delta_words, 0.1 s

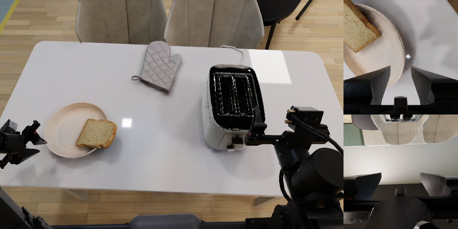R 247 435 266, -3 11 99, -100 -4 -2, 84. L -418 707 283, 28 91 30, -65 42 -64, 37. Camera 791, 2 86 50, 100 -2 0

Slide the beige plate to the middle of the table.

L left 2 down 8 near 1 tipnear 1 tipright 2 close 1
